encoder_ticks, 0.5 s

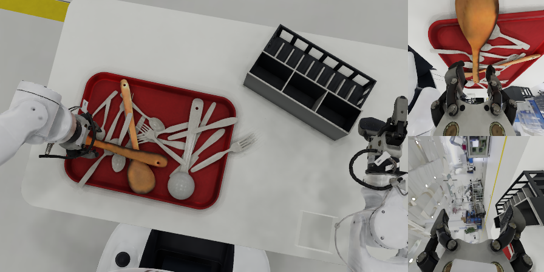R joints -99 -65 93 -103 24 1 1, 494 -335 238, 99 4 -9, -9 -1 -100, 120. L joints 67 -34 -46 -100 -115 56 48, 310 284 78, -1 -17 -99, 100 -6 0, 46. Camera 227 -11 998, 16 4 -99, 22 -98 0
924,1308,3104,880,2316,2056,2055,120,2807,1658,1530,905,738,2690,2589,46

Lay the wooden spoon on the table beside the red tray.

924,1308,3104,880,2316,2056,2055,120,2756,1639,1641,953,800,2635,2511,45
